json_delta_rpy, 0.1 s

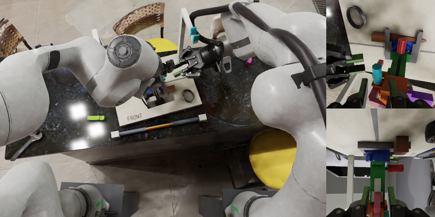R 507 -19 114, -27 87 -41, -96 -29 0, 26. L 439 40 206, 33 -17 -93, -29 92 -27, 29. Camera 75 5 917, 32 2 -95, 4 -100 -1

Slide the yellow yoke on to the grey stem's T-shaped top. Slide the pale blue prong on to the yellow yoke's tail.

{"right": {"position": {"x": 2.8, "y": -14.2, "z": -0.8}, "rotation": {"roll": -1.2, "pitch": -3.6, "yaw": 2.0}, "grip": 0.29}, "left": {"position": {"x": -8.0, "y": 7.3, "z": -3.0}, "rotation": {"roll": -0.3, "pitch": 1.9, "yaw": 3.6}}}
